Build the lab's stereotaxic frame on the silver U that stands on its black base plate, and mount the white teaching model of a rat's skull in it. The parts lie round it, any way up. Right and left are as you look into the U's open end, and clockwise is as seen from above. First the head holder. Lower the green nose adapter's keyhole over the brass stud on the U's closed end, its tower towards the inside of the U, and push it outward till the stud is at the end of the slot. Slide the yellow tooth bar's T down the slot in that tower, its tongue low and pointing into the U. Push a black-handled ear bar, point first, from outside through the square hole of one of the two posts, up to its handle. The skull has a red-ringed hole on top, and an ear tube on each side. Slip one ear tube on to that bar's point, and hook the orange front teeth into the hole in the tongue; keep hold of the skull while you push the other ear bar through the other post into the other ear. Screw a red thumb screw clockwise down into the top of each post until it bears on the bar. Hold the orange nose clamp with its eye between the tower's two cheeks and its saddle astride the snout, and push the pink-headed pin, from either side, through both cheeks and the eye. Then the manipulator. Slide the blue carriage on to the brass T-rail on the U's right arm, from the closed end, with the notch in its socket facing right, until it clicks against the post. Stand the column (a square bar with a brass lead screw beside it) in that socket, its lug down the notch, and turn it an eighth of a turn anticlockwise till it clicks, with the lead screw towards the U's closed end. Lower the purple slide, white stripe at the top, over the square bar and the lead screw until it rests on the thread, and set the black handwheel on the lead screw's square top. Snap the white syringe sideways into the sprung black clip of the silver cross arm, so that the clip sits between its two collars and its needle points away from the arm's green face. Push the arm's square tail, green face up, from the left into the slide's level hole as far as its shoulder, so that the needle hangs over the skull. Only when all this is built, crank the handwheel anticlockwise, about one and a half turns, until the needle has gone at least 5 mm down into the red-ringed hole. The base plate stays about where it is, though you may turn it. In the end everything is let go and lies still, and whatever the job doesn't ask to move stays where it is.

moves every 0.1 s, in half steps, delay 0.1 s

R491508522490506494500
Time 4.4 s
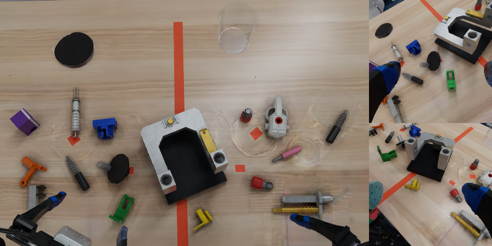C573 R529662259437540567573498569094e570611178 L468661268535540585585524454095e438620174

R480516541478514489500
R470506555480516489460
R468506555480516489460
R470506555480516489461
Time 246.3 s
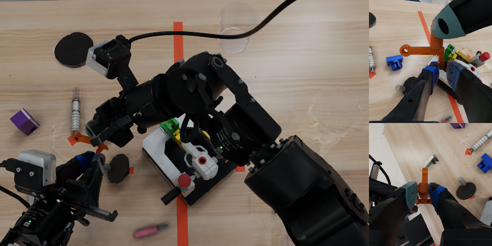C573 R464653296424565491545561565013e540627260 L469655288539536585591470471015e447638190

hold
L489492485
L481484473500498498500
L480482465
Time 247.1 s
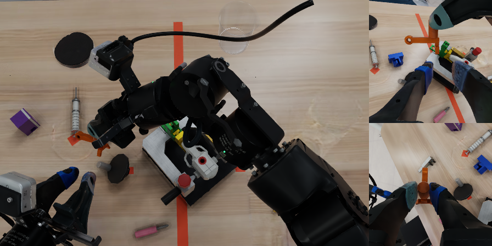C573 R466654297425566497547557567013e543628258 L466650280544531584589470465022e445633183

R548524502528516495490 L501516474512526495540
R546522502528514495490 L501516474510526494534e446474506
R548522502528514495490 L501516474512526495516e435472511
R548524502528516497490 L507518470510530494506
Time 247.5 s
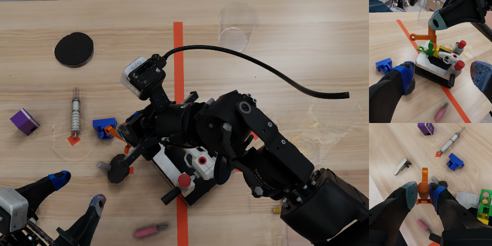C573 R476658299428566520557540571013e553632251 L467651275561519577579472445066e437629183

R548524502528516497490 L507518472510528494500
R548524502528514495490 L503516482504516498500
R548524502528514495490 L500514490498506500500e461474520
R548524500526516495490 L500504498e467476519
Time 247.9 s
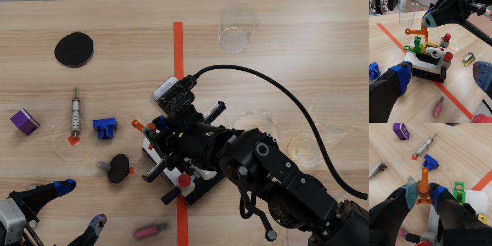C573 R486662301433561543566523571013e562635242 L468653271573512568568473432069e425622188

R546524500524514497490e524508449 L498506498
R528516499516508499490e514506465 L500506498
R526516501512508499490
R526510505514508499490 Le471474523
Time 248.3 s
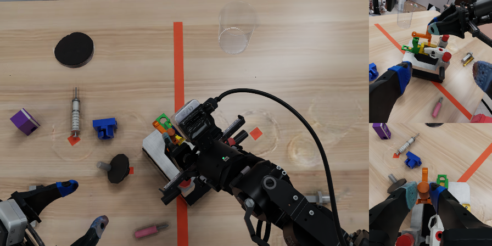C573 R493666301438555556572511568013e566636234 L468653270573512567567473431069e421620190

R526518499512508497490 Le465470526
R520514501510506496490 L500502496
R514516499504504498490
R510518500 Le477478523
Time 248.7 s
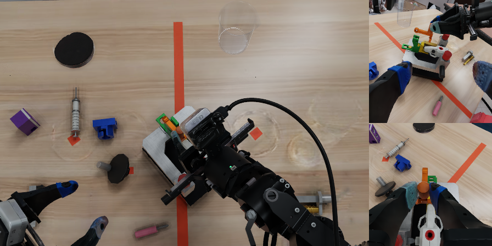C573 R496667302441550564575505565013e567636231 L468654270573513567567474431069e418617192

R508520498 Le473474529
R506518498502500498490 L502502498498504502500
R502516498
R500512498
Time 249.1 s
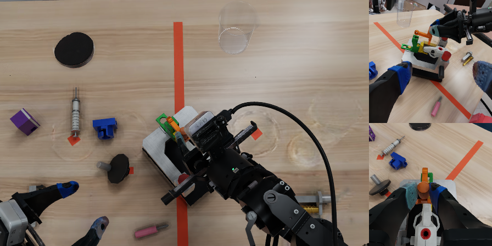C573 R498670303443549565576503564013e568636230 L469654270573512567567473431069e415615195

R500506498 Le487488513
Le489490512
hold
hold
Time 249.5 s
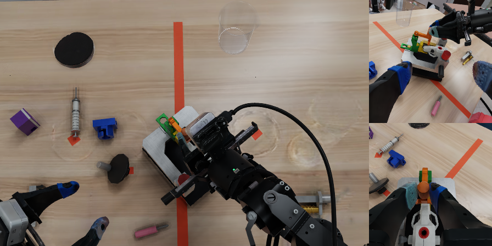C573 R498671303443550566577503564013e568636230 L469654270574513566567473431069e414614196

hold
hold
hold
hold
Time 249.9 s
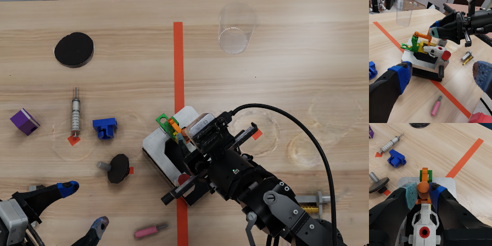C573 R498671302443550565576503565013e568636230 L469654270574513566567473431069e414613196

R504504498
R510506498
R510508498
R508508498
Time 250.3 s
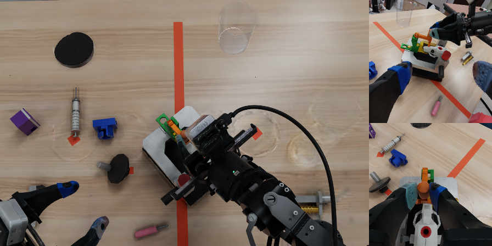C573 R498671302442549565576503565013e568636230 L469654270574513566567473431069e414613196

R500508498
R500506500
R502510500
R502512500
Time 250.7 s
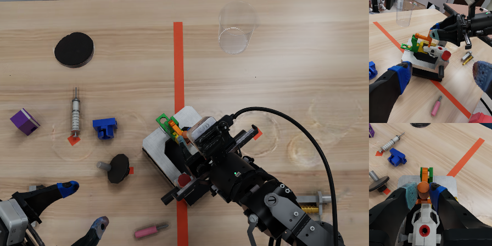C573 R499672302442549565576503565013e568636230 L469654270574513566567473431069e414613196

R500512498
R496504498
R496498500
R496498500
